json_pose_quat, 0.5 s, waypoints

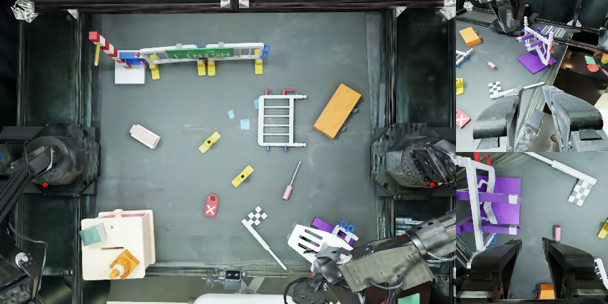R -166 -185 162, -3 1 -100, 46 89 0, 25. L -334 47 213, 42 -87 -28, -90 -44 2, 21. Camera 8 -8 853, 2 3 -100, 0 -100 -3
{"right": {"position": [-0.166, -0.185, 0.162], "rotation": [0.015, -0.236, -0.972, -0.003], "gripper": 0.025}, "left": {"position": [-0.334, 0.047, 0.213], "rotation": [0.327, 0.681, -0.417, 0.505], "gripper": 0.021}}

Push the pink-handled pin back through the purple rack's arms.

{"right": {"position": [-0.093, -0.155, 0.061], "rotation": [0.024, -0.213, -0.977, 0.003], "gripper": 0.026}, "left": {"position": [-0.331, 0.047, 0.213], "rotation": [0.320, 0.685, -0.416, 0.506], "gripper": 0.022}}
